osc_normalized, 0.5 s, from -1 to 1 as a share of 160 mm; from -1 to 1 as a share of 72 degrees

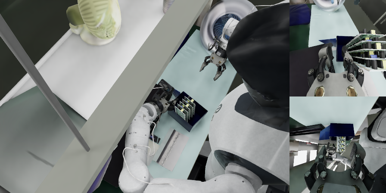R 227 -334 161, 12 65 -75, -98 18 1, 79. L 325 -149 134, -27 -86 -42, -96 27 7, 27. Camera 169 409 1187, 23 -42 -88, -87 -49 0

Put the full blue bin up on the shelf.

[0.000, 0.000, 0.000, 0.000, 0.000, 0.000, -0.33, 0.000, 0.000, -0.068, 0.000, 0.000, 0.000, 0.57]
